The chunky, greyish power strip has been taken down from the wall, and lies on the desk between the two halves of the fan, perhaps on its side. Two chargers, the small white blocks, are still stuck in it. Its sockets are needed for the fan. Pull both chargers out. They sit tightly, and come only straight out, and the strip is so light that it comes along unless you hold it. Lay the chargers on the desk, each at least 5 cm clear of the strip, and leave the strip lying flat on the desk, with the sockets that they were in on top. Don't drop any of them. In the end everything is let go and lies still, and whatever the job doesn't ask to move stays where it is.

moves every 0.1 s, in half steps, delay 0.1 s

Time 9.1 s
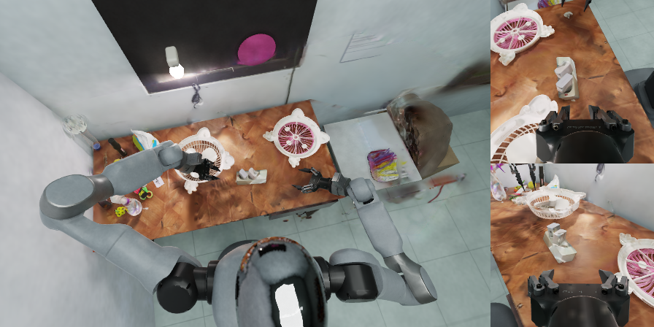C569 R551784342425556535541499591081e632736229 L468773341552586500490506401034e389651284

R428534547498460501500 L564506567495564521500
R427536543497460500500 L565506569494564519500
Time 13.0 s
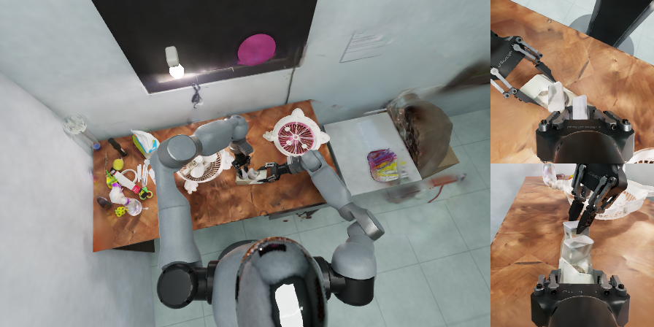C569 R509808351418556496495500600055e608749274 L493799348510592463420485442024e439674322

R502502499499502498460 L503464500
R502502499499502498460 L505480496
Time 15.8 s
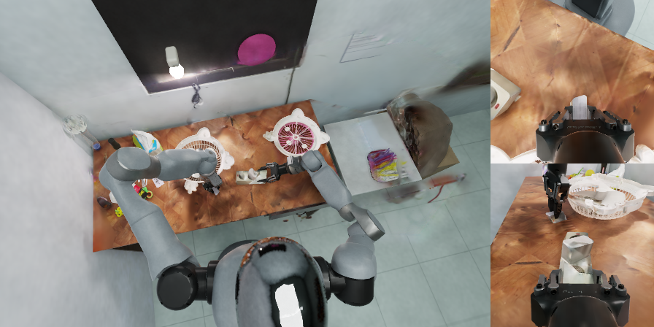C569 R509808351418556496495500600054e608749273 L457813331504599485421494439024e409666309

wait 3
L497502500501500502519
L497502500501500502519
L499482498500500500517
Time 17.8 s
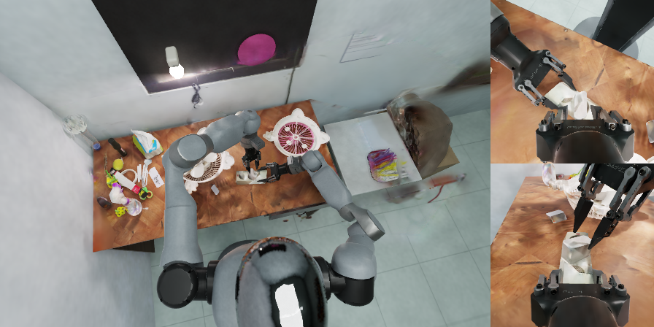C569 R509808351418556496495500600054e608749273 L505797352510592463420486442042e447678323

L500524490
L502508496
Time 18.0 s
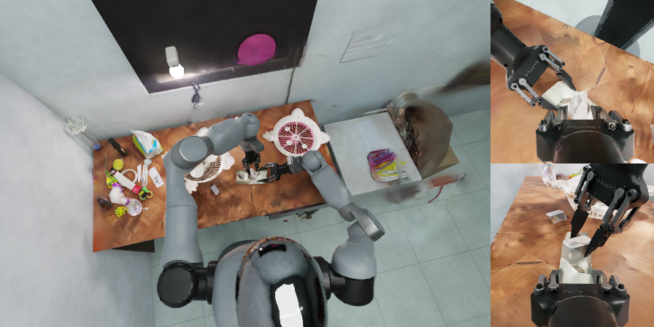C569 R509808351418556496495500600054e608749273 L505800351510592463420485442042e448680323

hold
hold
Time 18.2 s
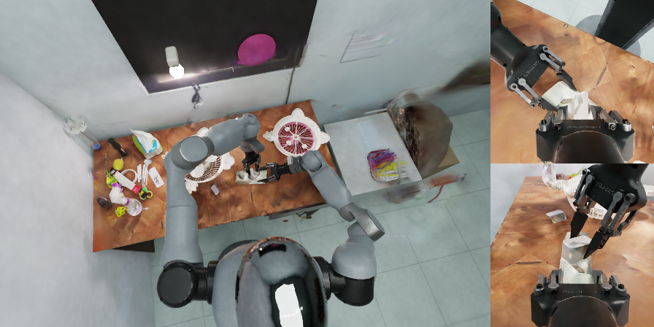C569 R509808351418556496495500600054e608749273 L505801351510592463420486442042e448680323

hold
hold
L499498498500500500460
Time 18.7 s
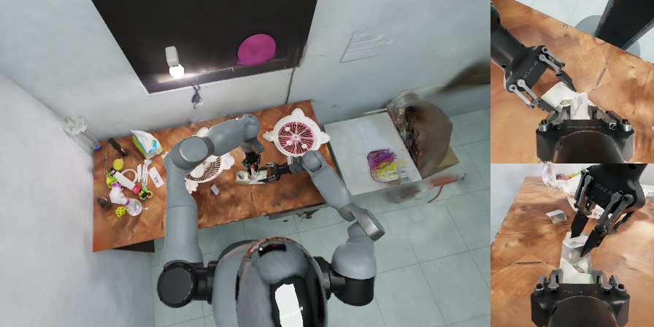C569 R509808351418556496495500600054e608749273 L505801350510592463420485442027e448680323

L500498503500500500477
L500492503500500500477
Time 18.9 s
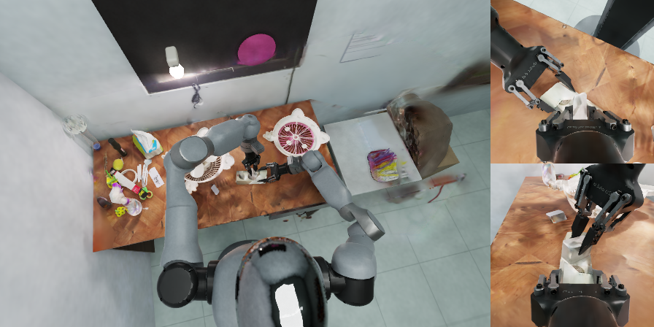C569 R509808351418556496495500600054e608749273 L505801350510592463420485442024e447680323

L498486501500498500477
L498474501
L500464503
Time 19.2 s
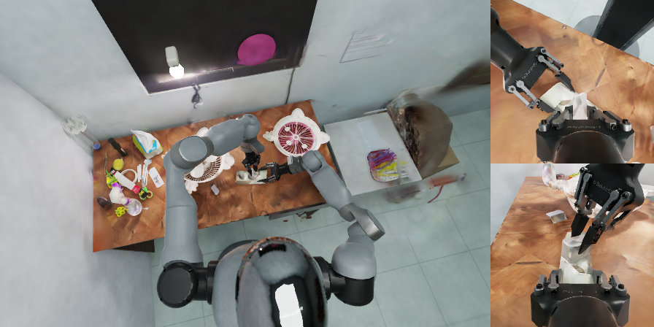C569 R509808351418556496495500600054e608749273 L505800350510592463420485442024e447679323

L501462502
L503466498
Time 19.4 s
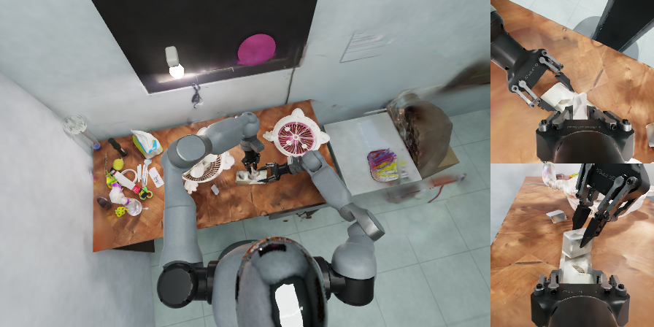C569 R509808351418556496495500600054e608749273 L504796350510592463420485442024e446677323

L502480499
L502492499
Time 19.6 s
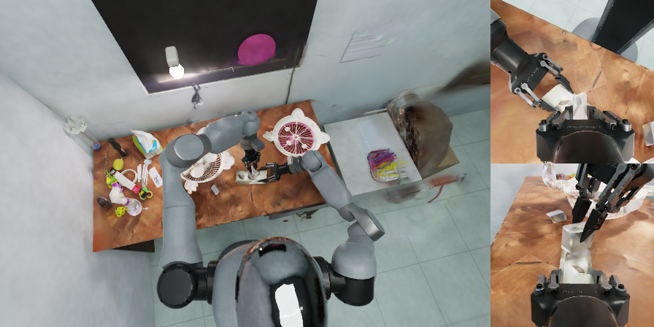C569 R509808351418556496495500600054e608749273 L505794350510592463420485442024e445675323

hold
hold
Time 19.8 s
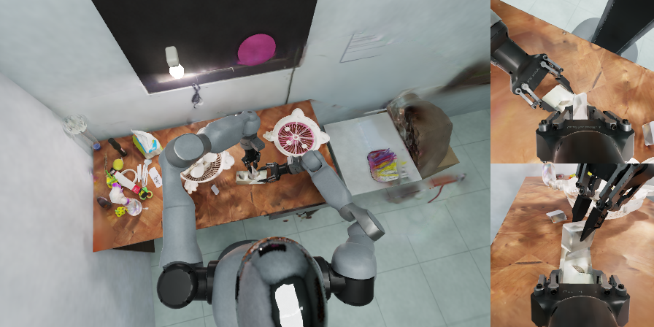C569 R509808351418556496495500600054e608749273 L505793350510592463420485442024e445674323

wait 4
R500502500500500500537 L478502479506502501490
R500500500500500500537 L455506456510504503490
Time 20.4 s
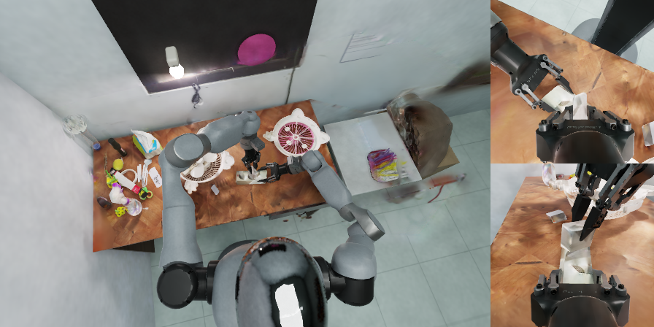C569 R510809351418557496495500600055e608749273 L504793350510593464420486442024e444673322

R511484502500500500532 L427512420514506505490
R518462504501500502514 L416518398515508504490
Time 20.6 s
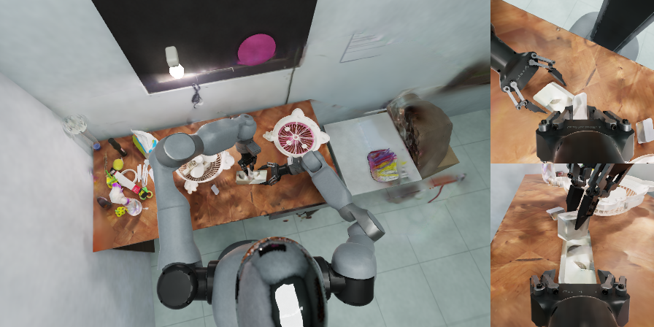C569 R511810350418557495495501600082e608749273 L498794346509595469420488441024e437669321

R546424509 L409528385514508505490e401466463
R566394509 L415540386514508505490e414486463
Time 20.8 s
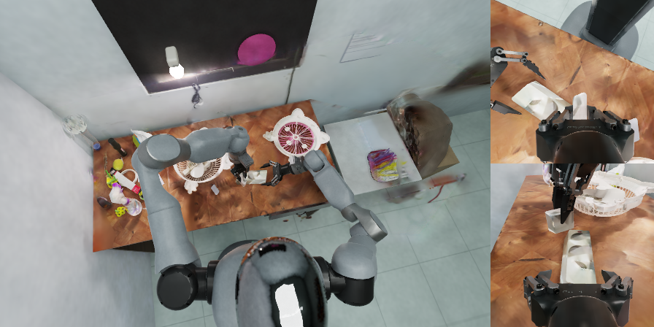C569 R514806350418557495496502600090e611747272 L489796338506597476419491442024e428664317

R567392513 L424552392512506503490
R554406513 L427558400510506503490
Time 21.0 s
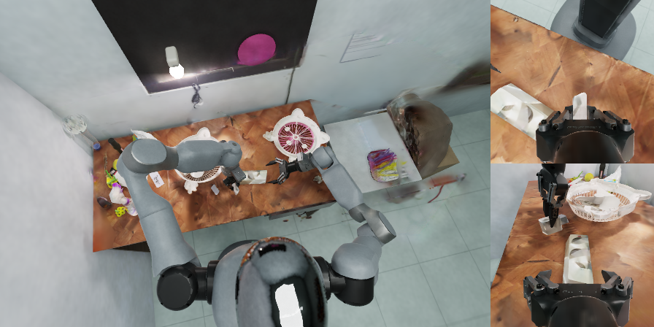C569 R521797350418557495496503600090e616744271 L481800328504598482418493443024e419663314

R525444507e534466505 L452552431504504502490
R505472506e521474509 L478544459
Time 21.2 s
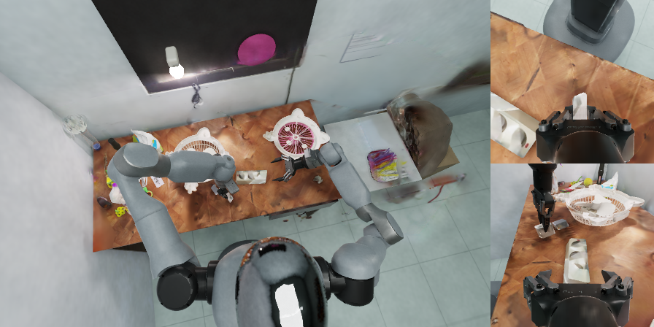C569 R526789351418557496496502600090e620741271 L474806320503599485418494444024e415664312

R494492499 L495532489
R493490500 L495526496
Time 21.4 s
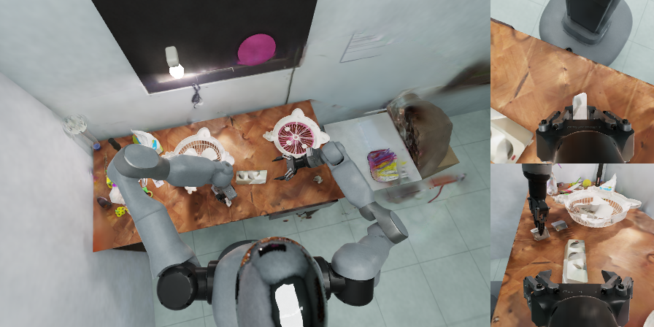C569 R527788351418557496496502600090e622738271 L473810317503599485417494444024e414666312

R495490504 L498514501
R495490504 L498508501
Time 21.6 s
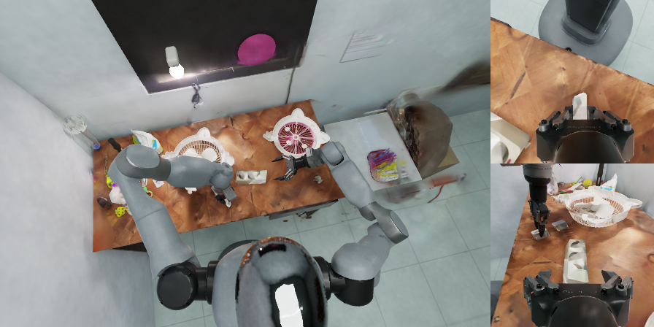C569 R526788351418557496496502600090e622738271 L472812316503599484417494444024e414667312

R497492502 L498504501
R497494502
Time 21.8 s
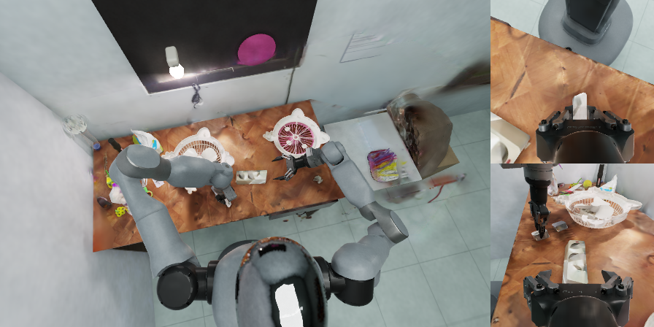C569 R526788351418557496496501600090e622738272 L472812317503599484418494444024e414668312

hold
hold
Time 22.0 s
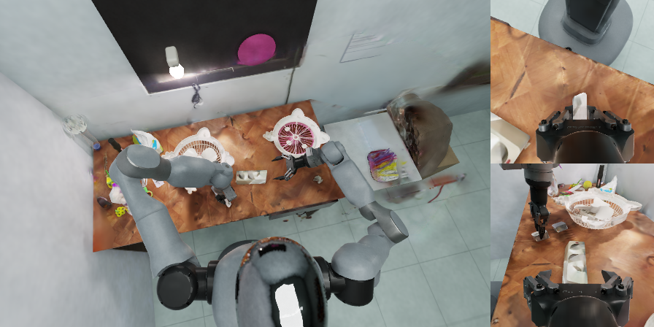C569 R526787351418557496496501600090e622738272 L472812317503599485418494444024e414668312

hold
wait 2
L500500500500500500523
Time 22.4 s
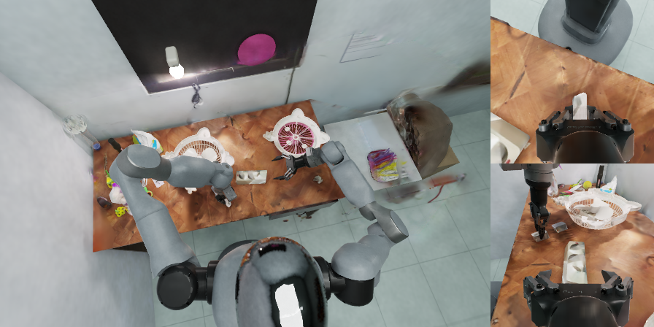C569 R526787351418557496496501600090e622738272 L472812317503599485417494444024e415668312

L500500500500500500523
L500486503500500500521
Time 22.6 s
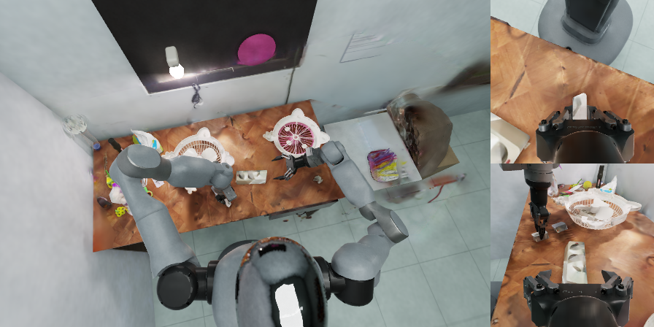C569 R526787351418557496496501600090e622738272 L472812317503599485417494444032e415668312

L500472503500500500507
L499444506
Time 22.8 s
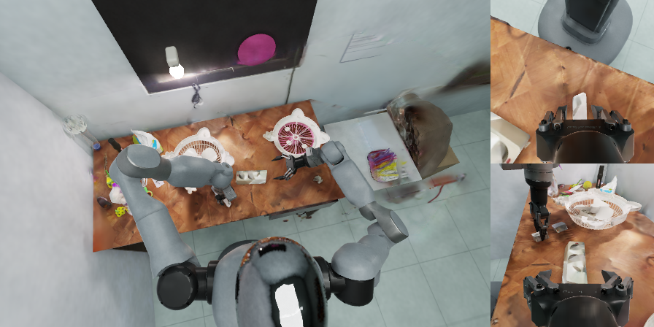C569 R526787351418557496496501600090e622738272 L472811317503599485417494444045e414667312

L502426506
L504402509
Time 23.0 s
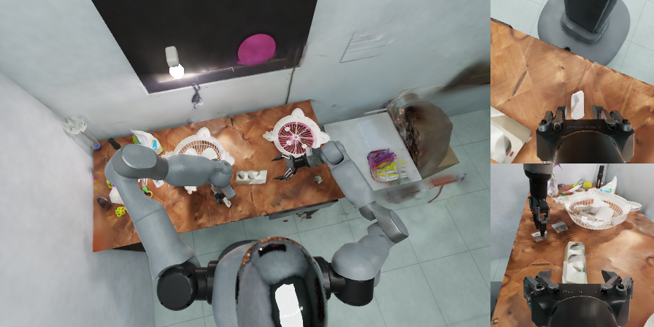C569 R526787351418557496496501600090e622738272 L471805317502599484418493444046e413663310

L503390508
L503402508
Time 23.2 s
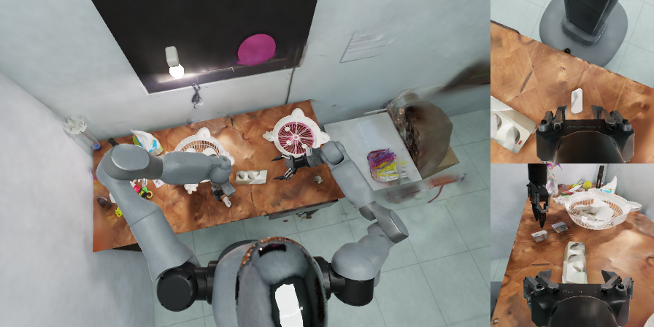C569 R526787351418557496496501600090e622738272 L471795318502599484418493444046e410657307

L504420505
L502458499
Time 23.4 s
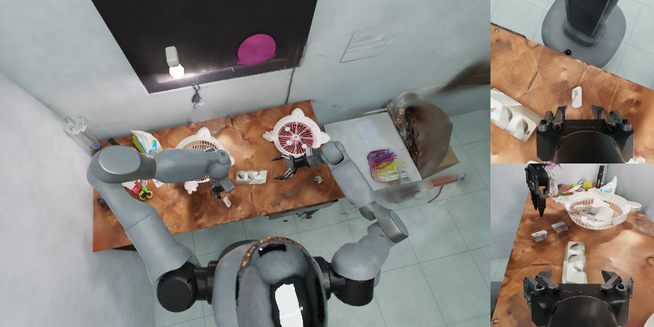C569 R526787351418557496496501600090e622738272 L471786319502599485418493444046e408651304

L504484502
L502498496
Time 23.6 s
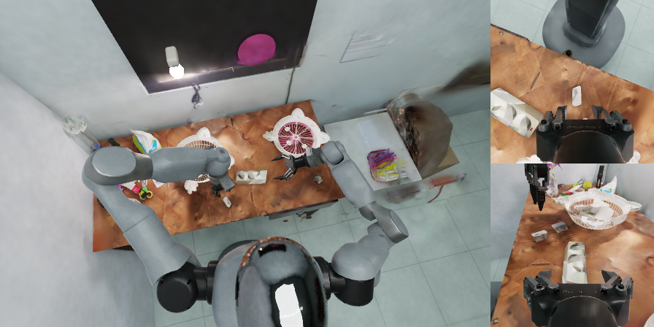C569 R526787351418557496496501600090e622738272 L471783320503599485417494444046e408649302

L502498496
L502498496
L500496497
hold
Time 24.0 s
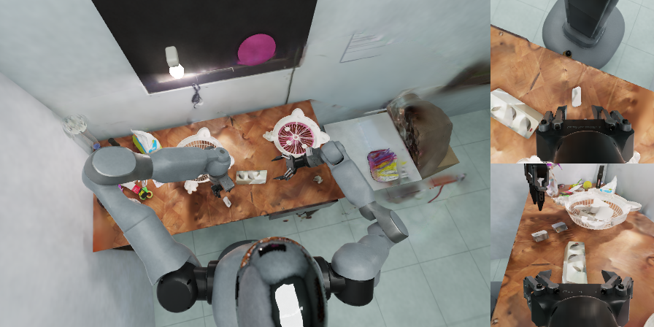C569 R526787351418557496496501600090e622738272 L471783319503599485417494444046e407649302

hold
hold
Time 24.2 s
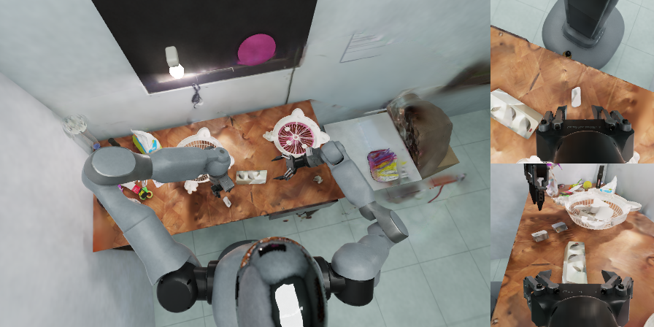C569 R526787351418557496496501600090e622738272 L471783319503599485417494444046e407649302

hold
hold
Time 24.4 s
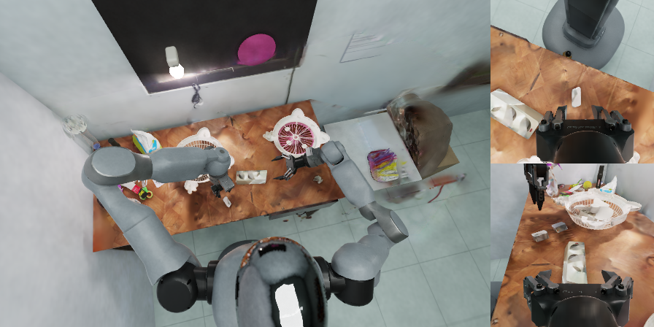C569 R526787351418557496496501600090e622738272 L471783319503599485417494444046e407649302

hold
hold
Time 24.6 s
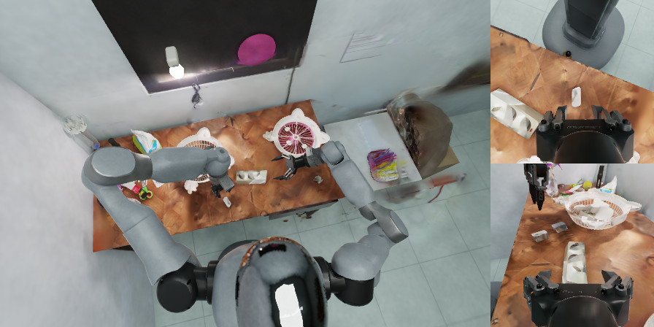C569 R526787351418557496496501600090e622738272 L471783319503599485417494444046e407649302

hold
hold
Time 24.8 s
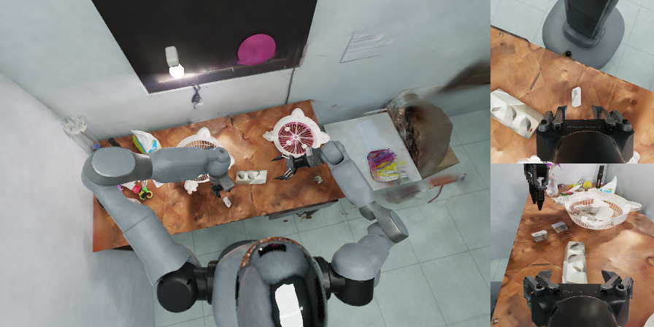C569 R526787351418557496496501600090e622738272 L471782319503599485417494444046e407649302

hold
hold
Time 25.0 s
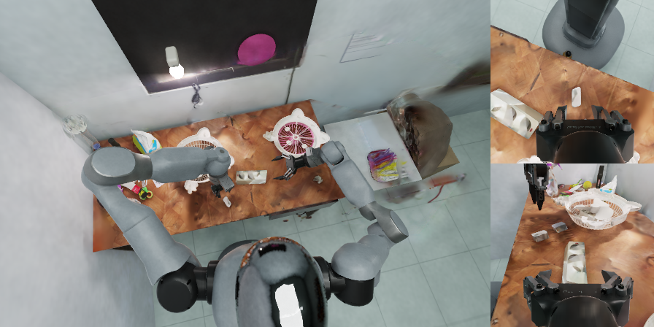C569 R526787351418557496496501600090e622738272 L471782319503599485417494444046e407649302

hold
hold
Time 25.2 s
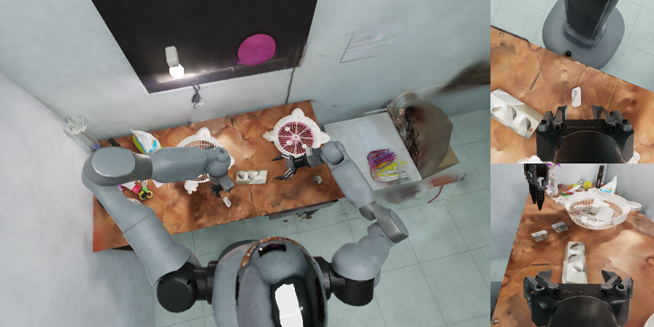C569 R526787351418557496496501600090e622738272 L471782319503599485417494444046e407649302

done
